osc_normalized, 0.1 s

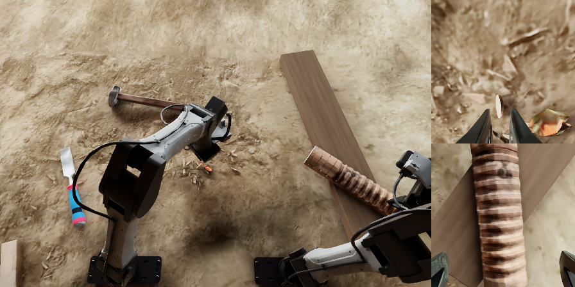R 197 -497 177, 24 27 -93, 75 -66 0, 96. L 349 21 21, 0 1 -100, -76 -65 0, 18. Camera 27 -22 853, 40 0 -92, 1 -100 0

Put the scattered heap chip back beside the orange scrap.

[0.000, 0.000, 0.000, 0.000, 0.000, 0.000, -0.97, -0.005, 0.003, 0.014, 0.000, 0.000, 0.000, 0.62]
